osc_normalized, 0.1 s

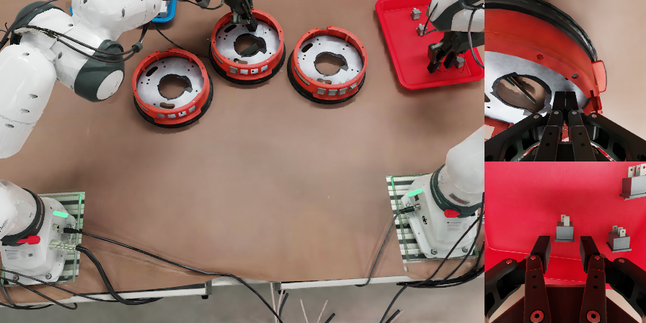R 399 -623 30, -13 -4 -99, 23 -97 0, 38. L 568 -72 48, -11 -39 -92, 94 -33 3, 0. Camera -249 8 1085, 34 -2 -94, -7 -100 0

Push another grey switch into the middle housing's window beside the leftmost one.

[-0.001, -0.002, -0.003, 0.000, 0.000, 0.000, 0.09, 0.000, 0.000, 0.000, 0.000, 0.000, 0.000, 1.00]
